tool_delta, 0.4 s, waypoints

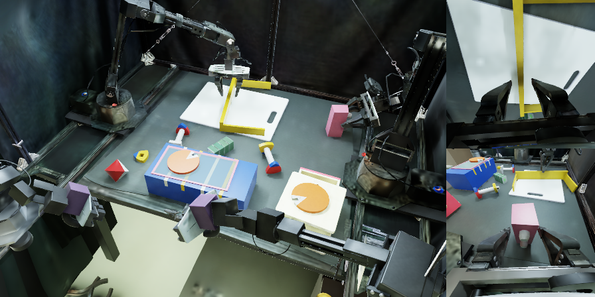R 417 731 932, -90 43 7, 8 1 100, 62. L 20 740 1098, 3 100 0, 98 -3 -17, 45. Camera 800, 0 68 73, 100 0 0

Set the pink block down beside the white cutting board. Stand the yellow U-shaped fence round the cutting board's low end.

R499500507501499500500 L500498520502499499499
